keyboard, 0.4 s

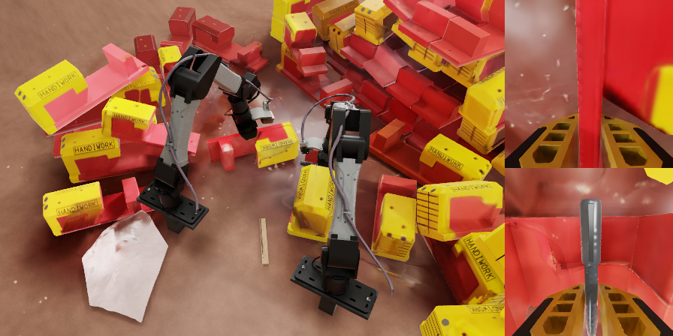R 245 1044 982, -14 99 -1, 25 4 97, 12. L -7 1013 1106, 23 97 10, 29 4 -96, 16. Camera 1110, 0 73 68, 100 0 0

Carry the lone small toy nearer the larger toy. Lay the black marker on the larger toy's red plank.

R> f3 z23 L> d2 f1 w1 i1 l1 z39
